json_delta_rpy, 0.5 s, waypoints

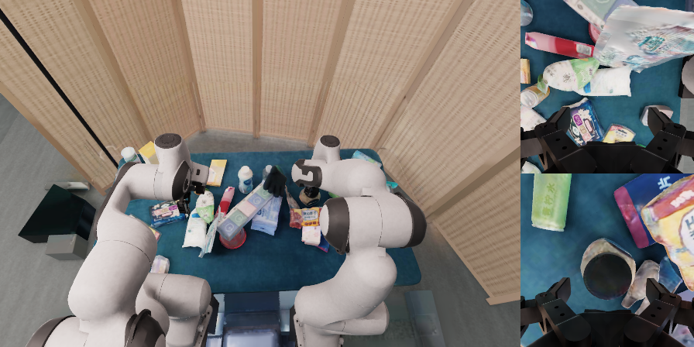R 520 -225 131, 0 0 -100, -83 55 0, 85. L 323 258 305, -4 1 -100, -100 -1 4, 85. Camera -112 -15 1210, 53 3 -84, 8 -100 2

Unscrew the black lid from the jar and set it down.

{"right": {"position": {"x": 0.7, "y": -0.3, "z": -28.3}, "rotation": {"roll": -0.1, "pitch": 0.0, "yaw": 0.0}}}
